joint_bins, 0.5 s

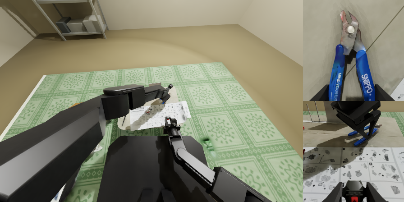R joints 14 16 47 -95 -16 -40 -2, 404 -88 79, 93 11 -34, 12 -99 0, 26. L joints 49 5 -90 37 63 1 -41, 605 -86 23, 22 -27 -94, -74 -68 3, 48. Torso joints 276. Base. Camera 218 26 645, 50 0 -86, -1 -100 0

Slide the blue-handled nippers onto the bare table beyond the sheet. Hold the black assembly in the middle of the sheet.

128 128 128 128 128 128 128 32 128 130 127 127 128 128 128 55 128 128 128 128
